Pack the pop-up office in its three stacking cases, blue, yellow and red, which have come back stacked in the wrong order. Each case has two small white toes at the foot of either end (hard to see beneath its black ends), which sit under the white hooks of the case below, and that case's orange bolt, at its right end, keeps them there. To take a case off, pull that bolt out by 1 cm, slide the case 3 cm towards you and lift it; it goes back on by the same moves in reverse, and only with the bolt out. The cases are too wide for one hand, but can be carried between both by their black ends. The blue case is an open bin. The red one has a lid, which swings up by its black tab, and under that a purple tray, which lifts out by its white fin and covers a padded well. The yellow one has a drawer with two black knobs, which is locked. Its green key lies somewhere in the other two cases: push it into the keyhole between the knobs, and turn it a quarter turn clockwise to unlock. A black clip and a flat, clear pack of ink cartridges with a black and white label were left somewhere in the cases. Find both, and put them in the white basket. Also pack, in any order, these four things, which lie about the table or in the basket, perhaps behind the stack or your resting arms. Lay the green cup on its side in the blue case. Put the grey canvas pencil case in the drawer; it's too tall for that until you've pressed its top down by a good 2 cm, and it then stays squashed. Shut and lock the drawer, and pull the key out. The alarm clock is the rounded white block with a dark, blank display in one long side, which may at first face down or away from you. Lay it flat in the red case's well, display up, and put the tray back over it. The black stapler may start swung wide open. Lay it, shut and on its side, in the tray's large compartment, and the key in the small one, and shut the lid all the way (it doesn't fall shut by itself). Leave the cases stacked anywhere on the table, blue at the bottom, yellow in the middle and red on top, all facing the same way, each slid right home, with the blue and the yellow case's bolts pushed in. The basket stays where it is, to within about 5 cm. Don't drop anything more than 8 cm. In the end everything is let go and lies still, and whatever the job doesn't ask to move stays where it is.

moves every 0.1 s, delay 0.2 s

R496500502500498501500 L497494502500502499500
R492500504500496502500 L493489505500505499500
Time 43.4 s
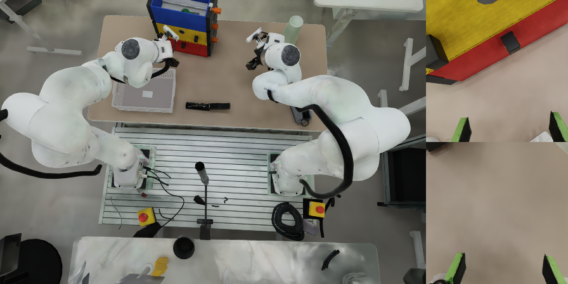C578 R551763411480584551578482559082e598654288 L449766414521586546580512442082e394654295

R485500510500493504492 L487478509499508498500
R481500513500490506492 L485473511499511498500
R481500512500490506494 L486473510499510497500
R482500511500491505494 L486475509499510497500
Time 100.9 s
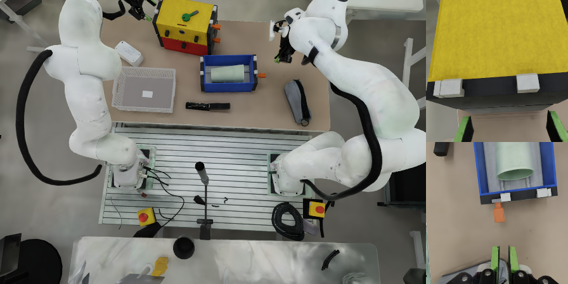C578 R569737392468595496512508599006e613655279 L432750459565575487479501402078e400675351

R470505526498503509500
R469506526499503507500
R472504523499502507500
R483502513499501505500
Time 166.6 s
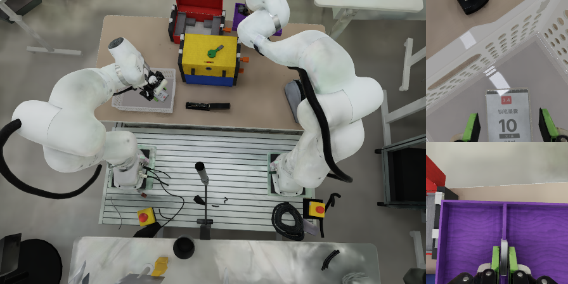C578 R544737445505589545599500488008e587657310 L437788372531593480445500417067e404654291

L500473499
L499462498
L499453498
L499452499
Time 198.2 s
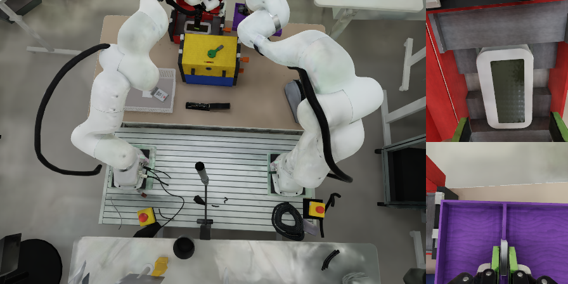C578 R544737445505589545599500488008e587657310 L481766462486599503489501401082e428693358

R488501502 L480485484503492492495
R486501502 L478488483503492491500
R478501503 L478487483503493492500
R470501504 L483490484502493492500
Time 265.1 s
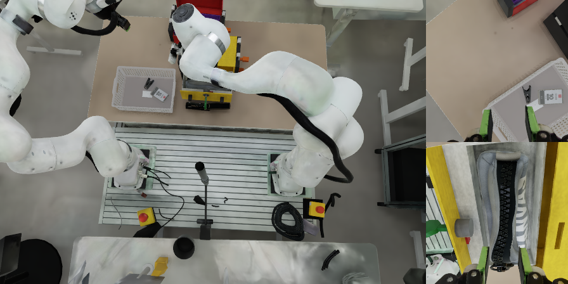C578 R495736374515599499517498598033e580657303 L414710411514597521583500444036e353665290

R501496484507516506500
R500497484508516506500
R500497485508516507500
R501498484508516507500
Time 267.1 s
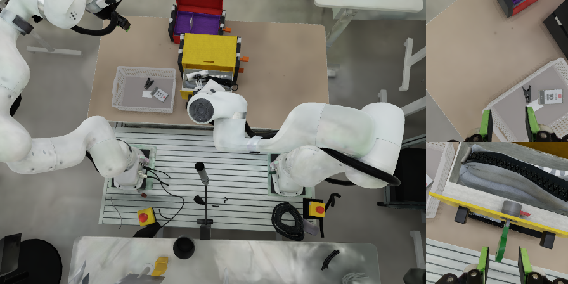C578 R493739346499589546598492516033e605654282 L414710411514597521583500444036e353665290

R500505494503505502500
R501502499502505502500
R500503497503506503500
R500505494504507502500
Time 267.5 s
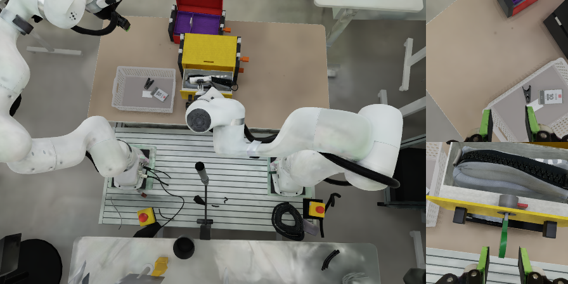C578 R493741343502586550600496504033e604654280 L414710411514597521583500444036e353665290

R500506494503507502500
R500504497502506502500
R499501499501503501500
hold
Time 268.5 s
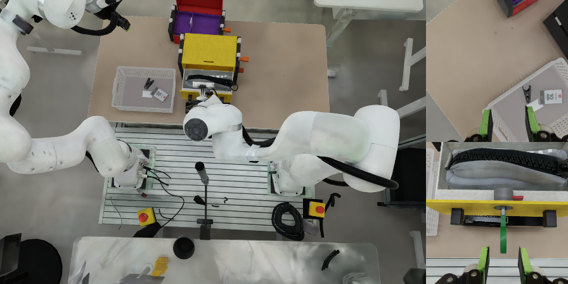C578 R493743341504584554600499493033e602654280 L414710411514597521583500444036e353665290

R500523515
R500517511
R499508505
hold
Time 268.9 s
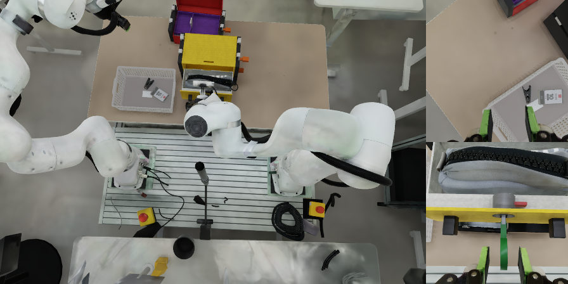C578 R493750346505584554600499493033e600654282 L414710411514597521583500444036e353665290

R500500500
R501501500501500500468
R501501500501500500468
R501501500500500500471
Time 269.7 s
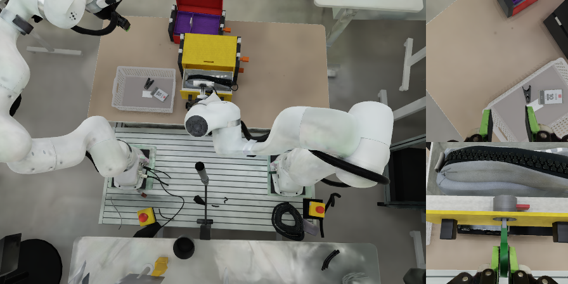C578 R493751346504584555600500493009e599654282 L414710411514597521583500444036e353665290

R500500500500500500492
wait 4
R500500504
R500500507
R500500517
R500500524
R500500530
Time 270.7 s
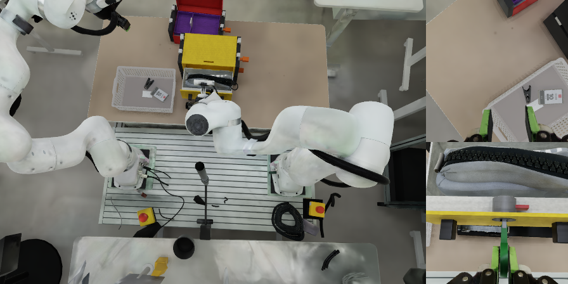C578 R493751348504584554600500493009e598654282 L414710411514597521583500444036e353665290

R500500529
R500500529
R500500529
R500500529
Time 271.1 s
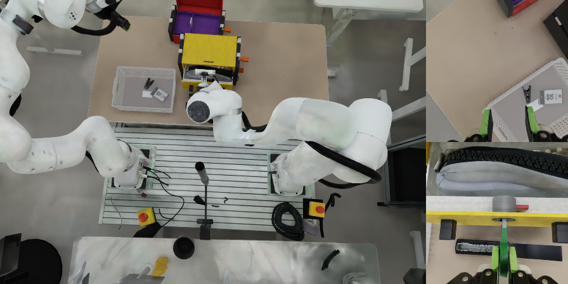C578 R494751359504584554600500493009e596654285 L414710411514597521583500444036e353665290

R500500526
R499500518
R499500514
R499500513
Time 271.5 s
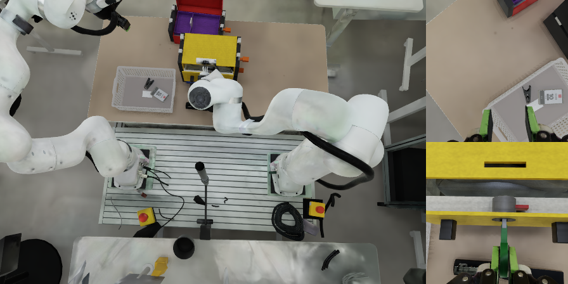C578 R495751370504584554600500493009e594654288 L414710411514597521583500444036e353665290

R500500514
R500500511
R500500507
R499500507
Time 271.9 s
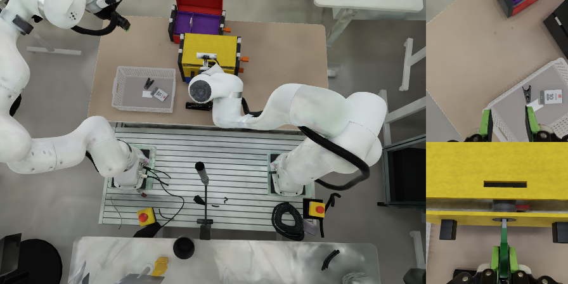C578 R495751375504584554600500493009e592654290 L414710411514597521583500444036e353665290

R499500508
R499500508
R500500508
R500500508
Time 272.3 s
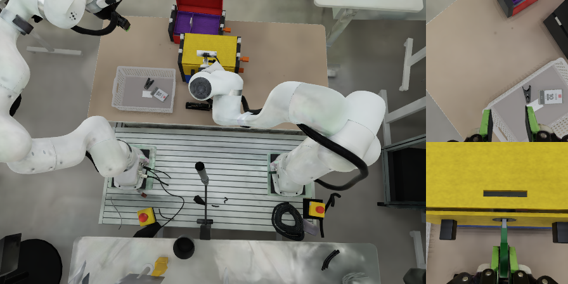C578 R495751377504584554600500493009e591654291 L414710411514597521583500444036e353665290

R499500505
R499500502
R499500502
R499500502
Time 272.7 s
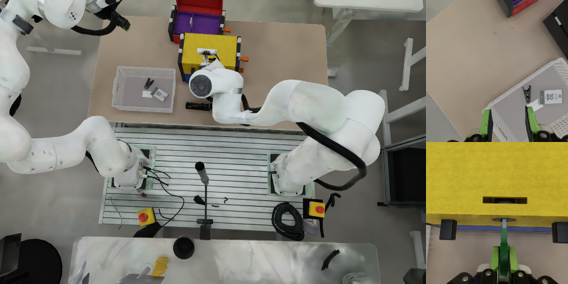C578 R495751379504584554600500493009e591654292 L414710411514597521583500444036e353665290

R499500502
R499500502
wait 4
R501500501500500492492
R502500500499500484492
R500499499499501480492
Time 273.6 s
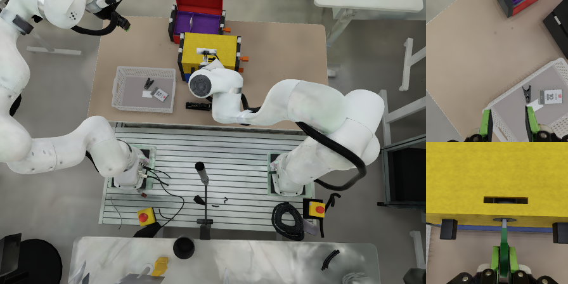C578 R496751380506584555600497494009e588654293 L414710411514597521583500444036e353665290

R499499499499501481492
R500499499499500481492
R500499499499500481492
R499499499499500481492
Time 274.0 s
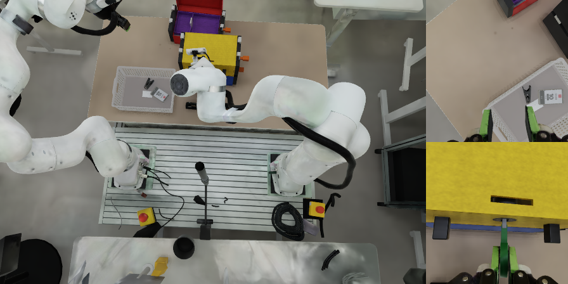C578 R497751380530580553595469494009e579657299 L414710411514597521583500444036e353665290

R499499499500500481492
R499499499500500481492
R499499499499500481492
R499499499499500481492
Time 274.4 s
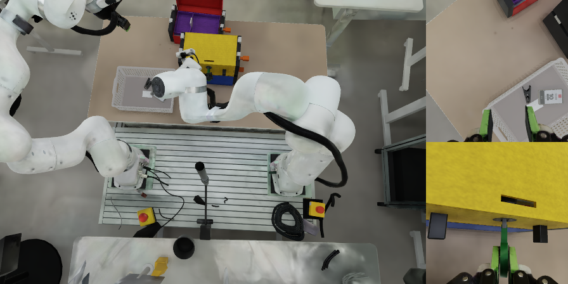C578 R497751380551569551582444494009e567662306 L414710411514597521583500444036e353665290

R499499499499500481492
R499499499500500481492
R499499499499500481492
R499498499499500481492
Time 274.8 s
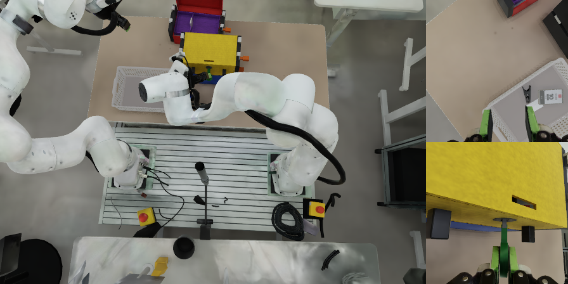C578 R497750380568554550564423496009e555670311 L414710411514597521583500444036e353665290

R499498499499501481492
R498498499499500481492
R498498499499500481492
R498498499500500482492
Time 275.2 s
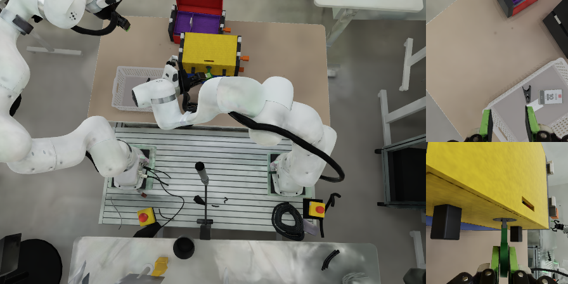C578 R498750380579537549543410497009e545679313 L414710411514597521583500444036e353665290

R498498499499500482492
R498498499499500481492
R498498499499500481492
R498498499499500481492
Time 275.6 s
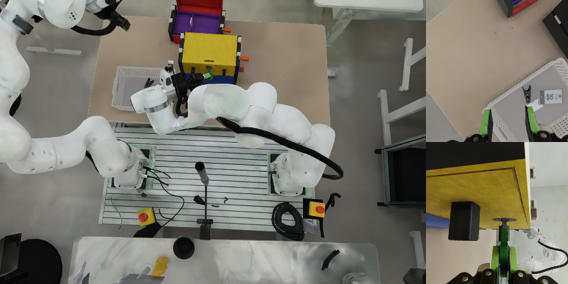C578 R498749380586515548517402499009e536690313 L414710411514597521583500444036e353665290

R498498499499500482492
R498499499499500490492
R498499499
R498500499499499505492
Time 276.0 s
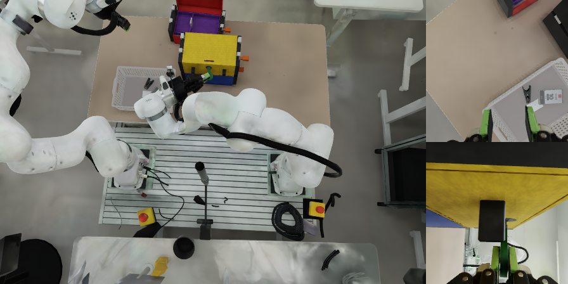C578 R498749380587491548490401500009e530699312 L414710411514597521583500444036e353665290

R499500498500499508492
R500500496499500506492
R501499493
R501500488
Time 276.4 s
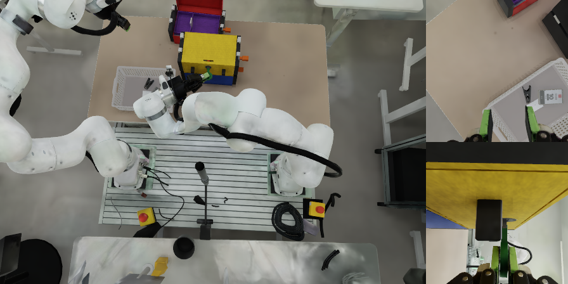C578 R497749380587498548498400500009e530698312 L414710411514597521583500444036e353665290

R500500483
R500500480
R500499481
R501499486
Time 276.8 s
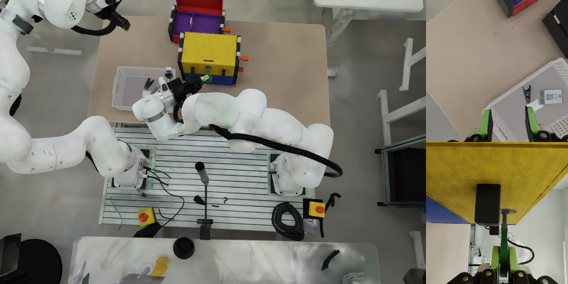C578 R497749376587498548498400500009e530697311 L414710411514597521583500444036e353665290

R502498490500500507492
R502498492500500514492
R502496491499500518492
R502496491500500518492
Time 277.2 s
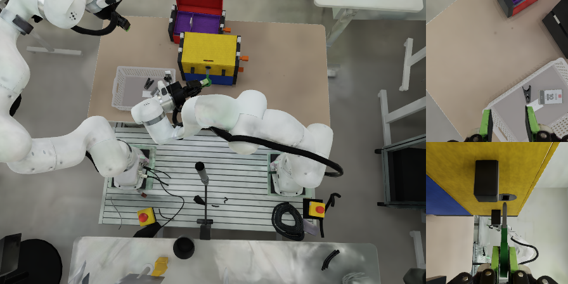C578 R496749372587503549504400499009e532695310 L414710411514597521583500444036e353665290

R502500492500500518492
R502499493499500518492
R503497492499500518492
R503497492500500518492
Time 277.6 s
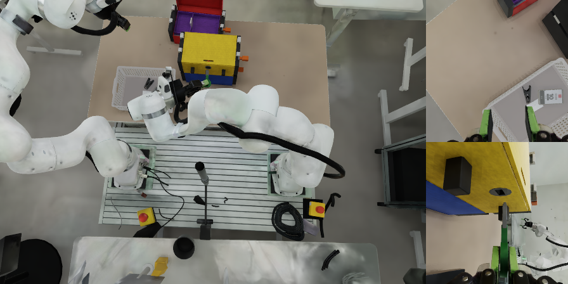C578 R496748371583525549530405497009e539684309 L414710411514597521583500444036e353665290

R503500493500500511492
R502501495499500503492
R501503496
R499502496
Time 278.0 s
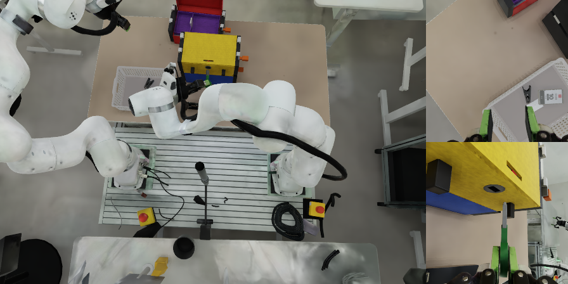C578 R496746369577541549549413496009e548675308 L414710411514597521583500444036e353665290

R500497496
R500497496
R501499497
hold
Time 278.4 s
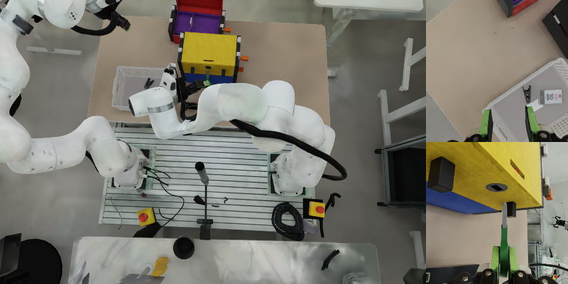C578 R496747369577540549548412497009e547675308 L414710411514597521583500444036e353665290

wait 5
R500493500
R500486500
R500472500
R499465500
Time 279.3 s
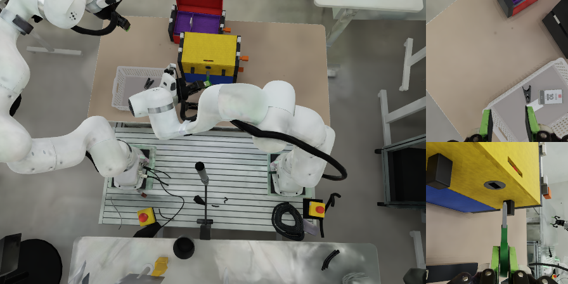C578 R497745368577541549548412497009e548675308 L414710411514597521583500444036e353665290

R499465500
R498467502
R498467504500500501492
R497469504
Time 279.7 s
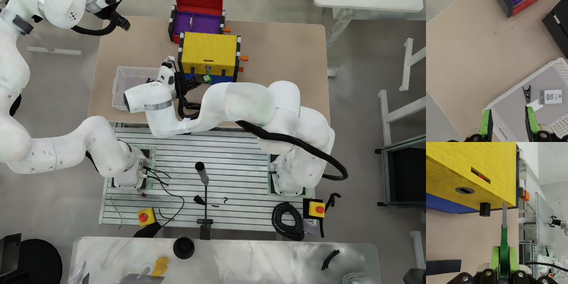C578 R497731368577541549548413497009e551672306 L414710411514597521583500444036e353665290

R495472508499500505492
R492476514499501508492
R489484523498501513492
R488492527496502516492
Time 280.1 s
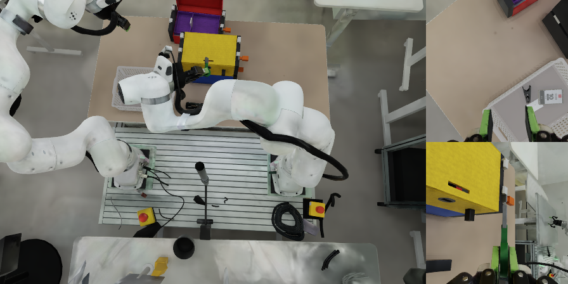C578 R495719372574547548555416497009e553670306 L414710411514597521583500444036e353665290

R486501529496501517492
R485501530496502518492
R485501530497502518492
R485501530496502518492
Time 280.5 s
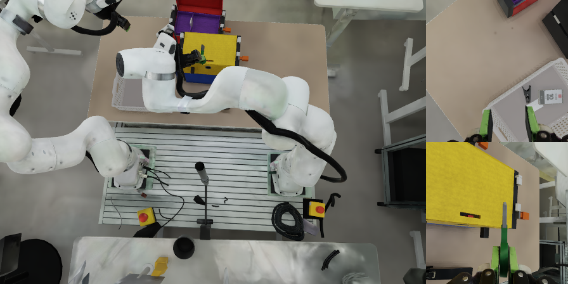C578 R491717382563563545571430498009e555670309 L414710411514597521583500444036e353665290

R485502530496502518492
R484502530496502519492
R485501530497502518492 L503506495501502500500
R485501529497502518492 L507511490501504500500
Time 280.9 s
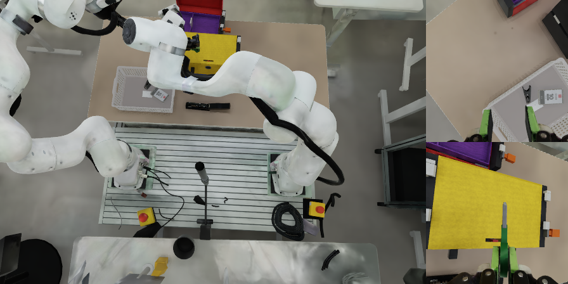C578 R485718395545580540587452498009e558669313 L414710411514597521583500444036e353665290

R486501525497501516492 L512519481501507500500
R488501522497501514492 L513522478500509500500
R490501519497501512492 L514524477500510500500
R489501519497501511492 L514524478500510500500
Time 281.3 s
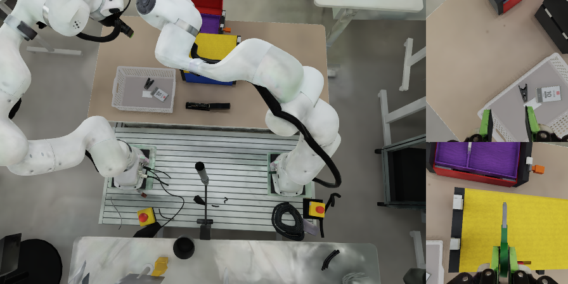C578 R479718408523591536597477497009e562669318 L418716404516597520577500437036e349668288

R489501520498501511492 L515523477500510501500
R489501520498501511492 L515523477500510501500
R493501512499500508492 L510515486501506500500
R493501513498500508492 L512516487501506499500
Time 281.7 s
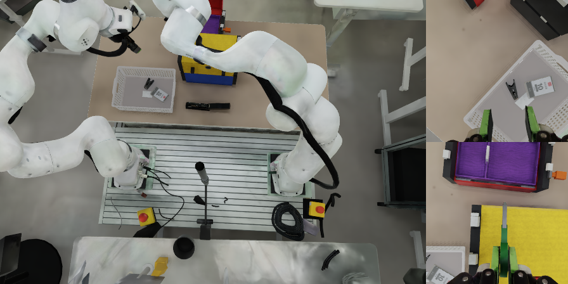C578 R475718416508594533600493495009e564669321 L424726395517597516567501426036e345672285

R490501515498500510492 L515519484500509500500
R490501521497501512492 L521525478499511501500
R494501514498500507492 L513514488500506500500
R491500511499500507492 L514513490501506500500
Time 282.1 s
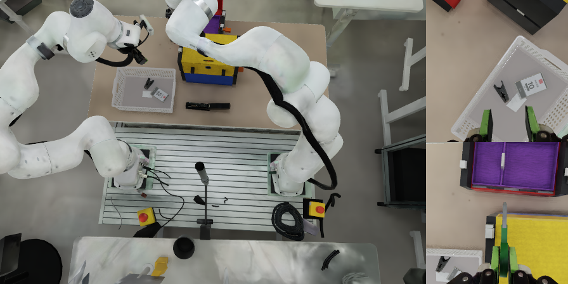C578 R473718423495595531600507494009e565670324 L430734387519597514557500418036e342674285

R489499514499501510492 L518516488501508500500
R490501522498501513492 L526524482500510500500
R495503515498500508492 L516515490500506500500
R491504510498500506492 L515513493500507500508
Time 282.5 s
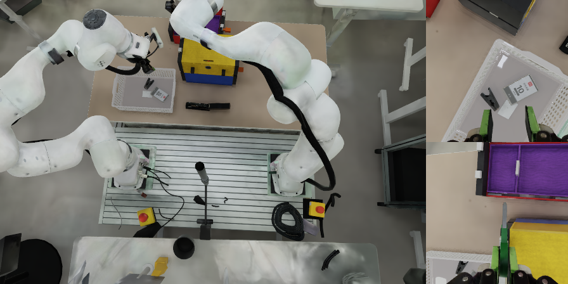C578 R470718428485594530598518492009e566671326 L436739383520597513549501413036e341675287

R490504512498501507492 L520516492500509500508
R490507521498501510492 L530523487499510500506
R494506515499500507492 L520515492499506500500
R492508510499499505492 L517513494500506501500
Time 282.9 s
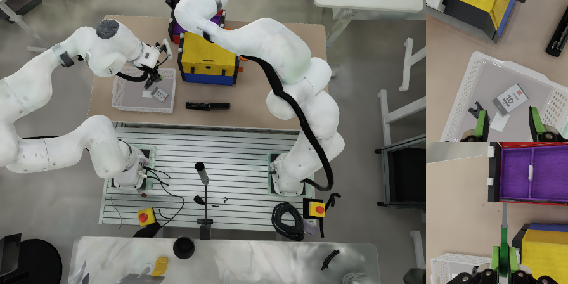C578 R467720435473592528595531490009e566673330 L446748377522597509537501407044e341674292

R491512510499500504492 L520516491500508500500
R491519518499500506492 L529523487500510500500
R493514514500500504492 L521515493500507500500
R494514510 L518513494500506501508
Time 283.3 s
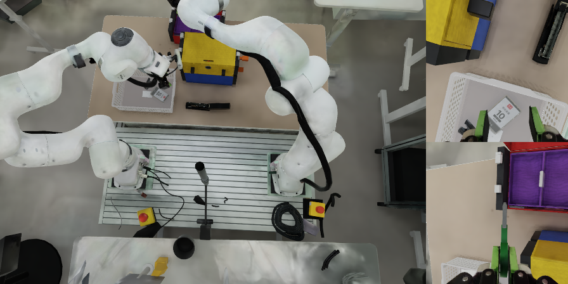C578 R465725441467590527592537489009e566676334 L455754372522597507526501403044e345671298

R493519510500500501492 L520516492500508500508
R492529516 L529522487499510500507
R494521513 L520515492499507500500
R495518510 L518513494499506500500
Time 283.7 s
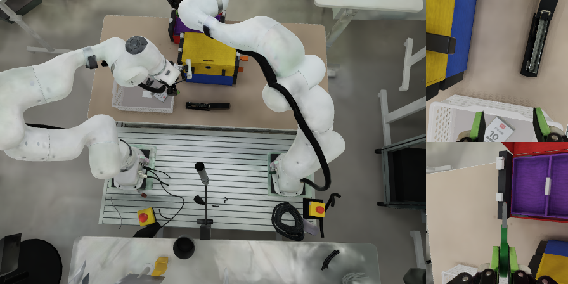C578 R463734445464589527591540489009e565680337 L464761368522597504514501401052e350668304

R494521510 L521516492500508500500
R492534515 L529523487499510500500
R493524513 L521515492500507501500
R495519510 L518513494499506500508
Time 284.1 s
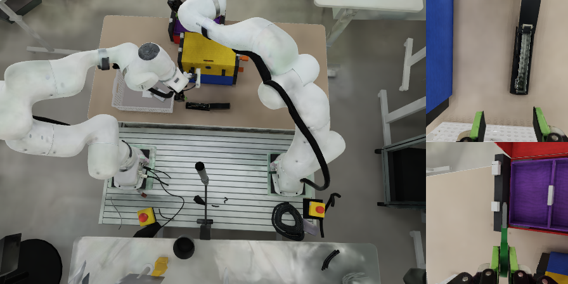C578 R461741449464590527591540489009e563684341 L471766364522598502504501400052e356665310

R495521510 L521515492499508500508
R494533514 L529523487499510500506
R494524513 L522515493500507501500
R496521508 L507505499
